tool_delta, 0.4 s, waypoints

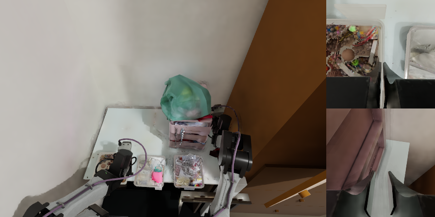R 258 807 639, -21 24 95, 98 9 19, 22. L -185 828 352, 2 70 71, 100 0 -2, 3. Camera 868, 0 74 67, 100 1 0

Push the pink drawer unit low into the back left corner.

R493449501510497503503 L496501500499498501497
